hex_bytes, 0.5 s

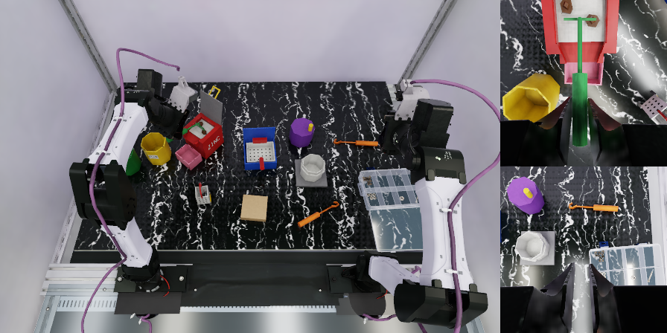R 340 664 471, 0 58 81, 100 0 0, 11. L -233 787 583, 33 85 41, 77 1 -64, 16. Camera 952, -1 86 51, 100 1 0

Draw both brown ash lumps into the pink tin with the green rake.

800800800800800800E177788187AC8137F87D6FFF
